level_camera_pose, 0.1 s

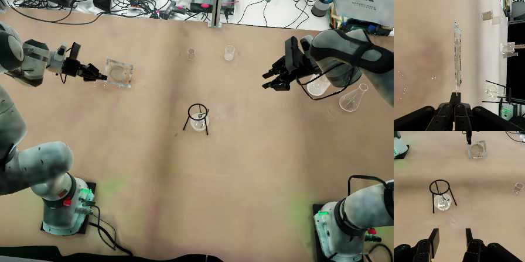R 275 919 642, -70 71 8, 10 0 99, 41. L -402 1130 797, 89 44 -8, 44 -90 -6, 2. Camera 1211, 2 90 43, 100 -2 0
R569730411430571508510500599041 L400782449589544492544410494002

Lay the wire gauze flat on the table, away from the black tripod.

R569730410430571508510500599040 L397788448589544490544410495000
